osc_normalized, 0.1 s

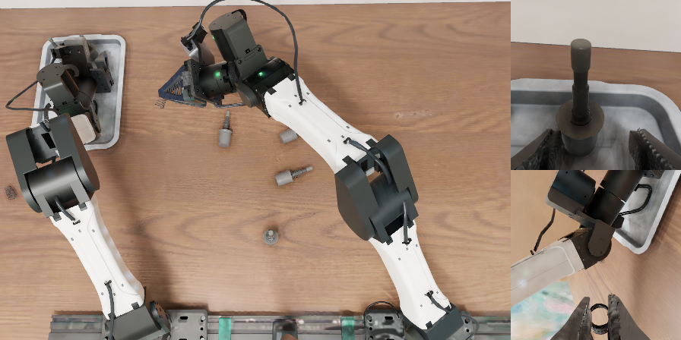R 422 223 178, -3 92 -39, 26 -37 -89, 13. L 600 441 31, 95 1 -31, 2 -100 4, 41. Camera 28 39 888, 32 2 -95, 0 -100 -2

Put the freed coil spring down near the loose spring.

[0.000, 0.000, 0.000, 0.000, 0.000, 0.000, 1.00, -0.126, -0.080, 0.067, 0.020, -0.006, -0.065, 0.13]
